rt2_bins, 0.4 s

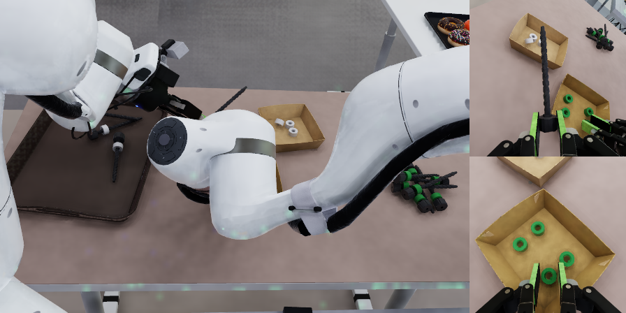R 391 88 25, 47 -40 -79, -63 -77 1, 28. L 515 168 97, 7 -79 -61, -78 -42 46, 25. Camera -256 197 709, 73 -10 -67, -7 -99 8

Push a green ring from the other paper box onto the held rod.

0 128 128 125 129 129 128 255 128 128 128 128 128 128 255
